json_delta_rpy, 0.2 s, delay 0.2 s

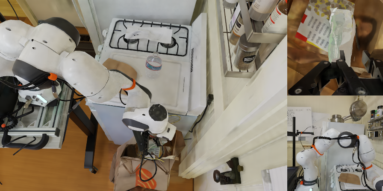R 578 -227 -112, 0 0 -100, -36 93 0, 34. Camera 529 -504 909, -1 46 -89, 100 1 0

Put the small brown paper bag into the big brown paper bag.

{"arm": {"position": {"x": 0.1, "y": 0.2, "z": 0.4}, "grip": 0.40}}
